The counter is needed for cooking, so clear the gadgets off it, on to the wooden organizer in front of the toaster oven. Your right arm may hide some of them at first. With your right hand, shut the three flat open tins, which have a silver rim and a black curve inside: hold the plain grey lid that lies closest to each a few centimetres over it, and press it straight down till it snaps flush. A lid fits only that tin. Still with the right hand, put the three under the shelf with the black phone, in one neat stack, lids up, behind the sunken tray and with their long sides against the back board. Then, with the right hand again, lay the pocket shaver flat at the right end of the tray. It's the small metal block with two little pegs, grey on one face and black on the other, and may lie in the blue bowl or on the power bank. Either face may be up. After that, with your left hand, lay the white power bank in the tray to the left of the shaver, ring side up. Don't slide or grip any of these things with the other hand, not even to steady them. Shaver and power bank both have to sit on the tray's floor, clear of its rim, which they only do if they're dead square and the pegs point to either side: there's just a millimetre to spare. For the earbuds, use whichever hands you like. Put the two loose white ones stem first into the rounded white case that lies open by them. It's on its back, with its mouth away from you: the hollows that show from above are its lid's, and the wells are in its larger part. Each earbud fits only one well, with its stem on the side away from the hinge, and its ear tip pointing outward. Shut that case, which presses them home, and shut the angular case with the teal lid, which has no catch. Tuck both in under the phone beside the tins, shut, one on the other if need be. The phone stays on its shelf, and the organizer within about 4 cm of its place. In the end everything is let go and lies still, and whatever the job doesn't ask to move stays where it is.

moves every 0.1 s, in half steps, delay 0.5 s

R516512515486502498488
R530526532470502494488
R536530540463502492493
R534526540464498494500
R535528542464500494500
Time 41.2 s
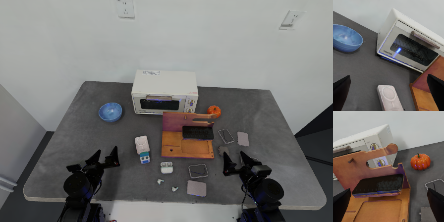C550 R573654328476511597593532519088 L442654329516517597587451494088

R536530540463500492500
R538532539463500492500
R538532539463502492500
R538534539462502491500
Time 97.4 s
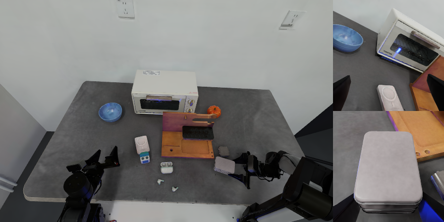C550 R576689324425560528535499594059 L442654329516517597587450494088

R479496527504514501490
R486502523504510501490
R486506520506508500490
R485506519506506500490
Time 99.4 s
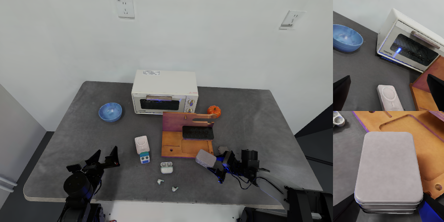C550 R558693332431559543554502584059 L442654329516517597587450494088

hold
R502504521
R505506544500498500490
R506502561
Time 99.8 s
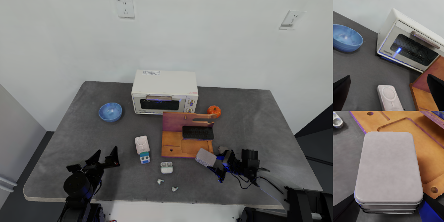C550 R558692332431558544554501584059 L442654329516517597587450494088

R503500564
R502500565
R501500562
R500500538
R499502533
R499502533
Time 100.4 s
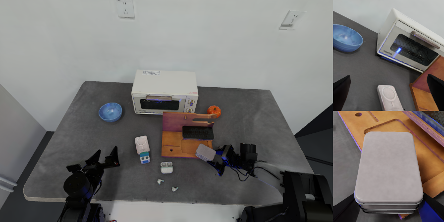C550 R559693343431558543554500584059 L442654329516517597587450494088

R501502534
R499504521
R499504518
R499504516
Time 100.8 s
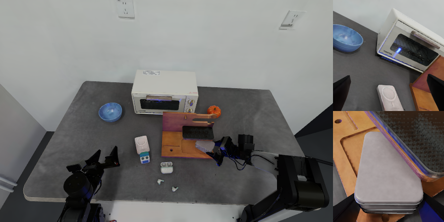C550 R560693352431558544553500585059 L442654329516517597587450494088

R500504514
R499504513
R499504507
R500508506
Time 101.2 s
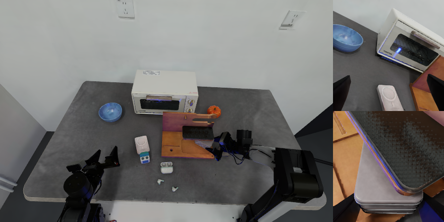C550 R560693358431558544553499585059 L442654329516517597587450494088

R500512506
R500514508
R500508506
R500504503
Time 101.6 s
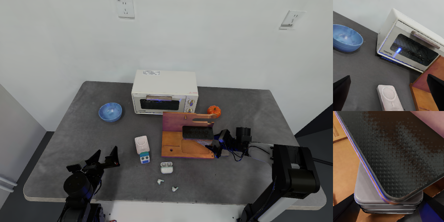C550 R560693361431558544553499585059 L442654329516517597587450494088

hold
hold
R500502500500500500530
R500502500500500500530
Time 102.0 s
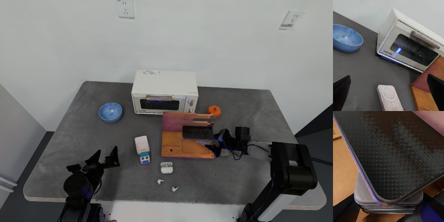C550 R560694362431558543553500585059 L442654329516517597587450494088

R500502500500500500525
R500506497497500500506
R500506497
R500504497
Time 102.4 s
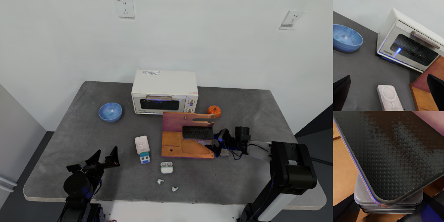C550 R560694362431558543553500585063 L442654329516517597587450494088

hold
R510502498500516500500
R521500498500532500500
R527496509501538499500
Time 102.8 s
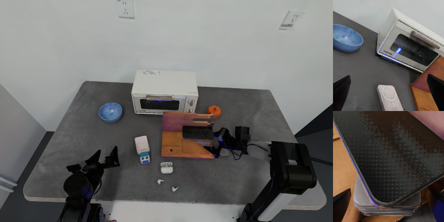C550 R560694363431557544553500585087 L442654329516517597587450494088

R529492519503536500500
R526494522503530500500
R523496522501524499500
R516496518501514499500
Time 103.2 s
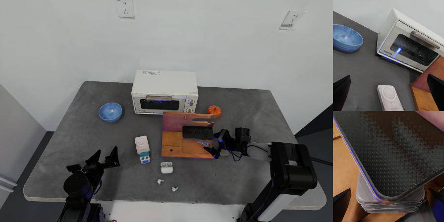C550 R561695361434558548560502580087 L442654329516517597587450494088

R516496518503512497500
R519494521506512497500
R520494522506514497500
R520496522504514496500
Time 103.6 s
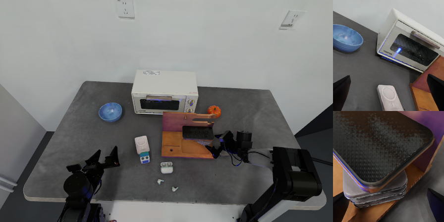C550 R565695363443558559573502569087 L442654329516517597587450494088

R523498522504516496500
R522498521503516497500
R519498518503512497500
R512498511503508497500
